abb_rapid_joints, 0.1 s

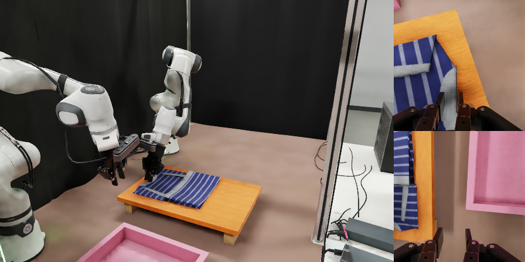R joints 4 -43 27 -158 33 120 8, 283 -305 257, 0 21 -98, -1 -98 -21, 35. L joints -11 25 -53 -137 4 168 44, 213 -19 106, -13 -40 -91, -96 29 1, 23. Camera 948 -1052 768, -40 86 -32, 91 42 0
T_ROB_R: MoveAbsJ [4.2,-42.8,26.6,-157.9,32.9,119.9,7.9], vmax, fine, tool0;
T_ROB_R: g_MoveTo 34.6;
T_ROB_L: MoveAbsJ [-10.9,24.6,-52.7,-136.6,4.4,168.5,44.3], vmax, fine, tool0;
T_ROB_L: g_MoveTo 22.6;

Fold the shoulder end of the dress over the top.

T_ROB_R: g_MoveTo 34.0;
T_ROB_L: MoveAbsJ [-10.8,25.3,-52.8,-136.5,4.8,169.3,44.4], vmax, fine, tool0;
T_ROB_L: g_MoveTo 0.0;
